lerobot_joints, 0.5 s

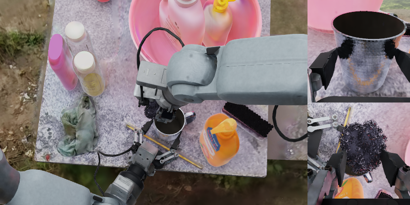R joints 65 68 -105 110 110 -43 -1, 406 -22 154, 9 17 -98, 94 -34 3, 43. L joints 169 61 -66 -112 -51 -39 -66, 384 -41 56, 75 -62 -24, -64 -77 0, 75. Camera 117 35 1191, 28 -4 -96, -14 -99 0
{"right_j1.pos": 65.3, "right_j2.pos": 67.7, "right_j3.pos": -104.6, "right_j4.pos": 110.4, "right_j5.pos": 110.1, "right_j6.pos": -42.5, "right_j7.pos": -0.7, "right_grip.pos": 47, "left_j1.pos": 168.9, "left_j2.pos": 61.2, "left_j3.pos": -66.0, "left_j4.pos": -111.8, "left_j5.pos": -50.7, "left_j6.pos": -39.0, "left_j7.pos": -65.8, "left_grip.pos": 81}

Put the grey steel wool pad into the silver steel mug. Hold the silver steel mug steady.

{"right_j1.pos": 69.9, "right_j2.pos": 68.2, "right_j3.pos": -113.0, "right_j4.pos": 112.8, "right_j5.pos": 96.0, "right_j6.pos": -35.3, "right_j7.pos": -15.0, "right_grip.pos": 0, "left_j1.pos": 168.9, "left_j2.pos": 61.2, "left_j3.pos": -66.0, "left_j4.pos": -111.8, "left_j5.pos": -50.7, "left_j6.pos": -39.0, "left_j7.pos": -65.8, "left_grip.pos": 36}
